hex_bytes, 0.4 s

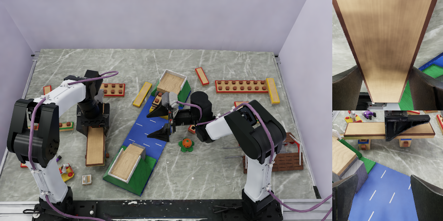R -32 860 467, -99 8 -5, -5 0 100, 78. L -232 926 468, 2 100 1, 100 -3 10, 64. Camera 974, 3 85 52, 100 -3 0

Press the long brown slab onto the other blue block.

8008008008008008001AA8017FF82D800800800BB7
